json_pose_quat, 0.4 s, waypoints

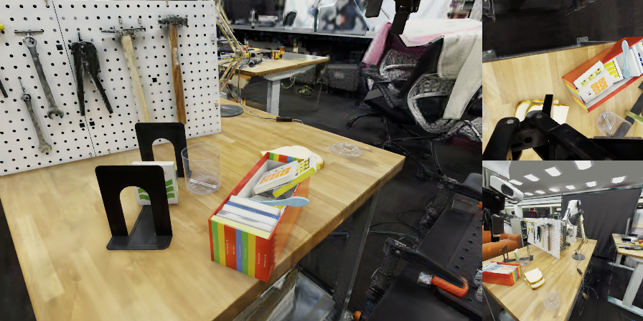R 364 -23 358, -7 35 -93, 13 93 34, 88. Camera 132 528 392, 65 -59 -48, -68 -74 -1
{"arm": {"position": [0.364, -0.023, 0.358], "rotation": [0.047, -0.057, -0.982, -0.174], "gripper": 0.088}}

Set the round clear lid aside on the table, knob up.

{"arm": {"position": [0.442, -0.075, 0.226], "rotation": [0.076, -0.146, -0.973, -0.162]}}
